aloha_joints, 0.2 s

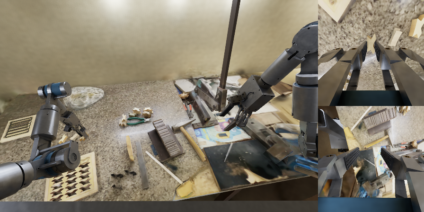R joints 162 -69 -106 -89 58 138 -53, 436 -270 327, 14 19 -97, 99 0 14, 59. L joints -130 -100 73 -65 15 98 -151, 557 440 54, 8 -7 -99, 32 95 -4, 20. Torso joints 304. Base. Camera 50 -4 806, 71 0 -71, 0 -100 0
[-2.275, -1.748, 1.269, -1.143, 0.253, 1.719, -2.632, 0.21, 2.825, -1.213, -1.854, -1.549, 1.006, 2.414, -0.927, 0.63, 0.304, 0.000, 0.000, 0.000]

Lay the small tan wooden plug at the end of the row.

[-2.340, -1.742, 1.151, -1.058, 0.281, 1.664, -2.631, 0.00, 2.825, -1.213, -1.854, -1.549, 1.006, 2.414, -0.927, 0.64, 0.304, 0.000, 0.000, 0.000]
